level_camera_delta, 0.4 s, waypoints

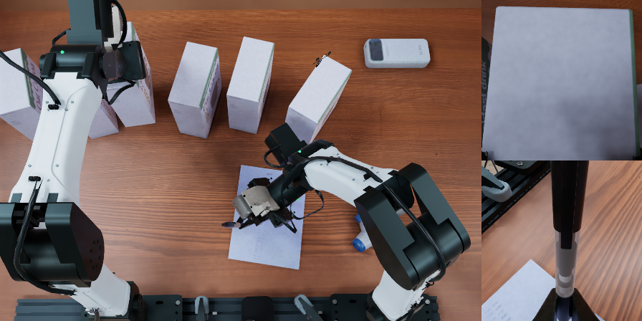R 0 845 143, -70 55 -45, -53 2 85, 10. L -237 697 429, -7 84 54, 99 -1 14, 61. Camera 911, -1 95 31, 100 1 0

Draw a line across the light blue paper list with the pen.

R500512500501500502490 L500500500500500500459
